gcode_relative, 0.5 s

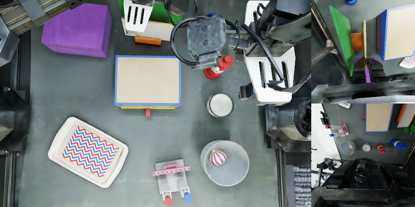R 78 -171 319, -17 -2 -98, 98 -3 -17, 62. L 269 33 131, -4 2 -100, -99 12 4, 5. Camera -5 -1 700, 8 -3 -100, 0 -100 3

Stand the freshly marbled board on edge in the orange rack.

T1 G91 G1 X0.0 Y0.0 Z0.0 A0.0 B0.0 C0.0 S62.0
T2 G91 G1 X0.4 Y0.4 Z-10.5 A0.0 B0.0 C0.0 S0.0
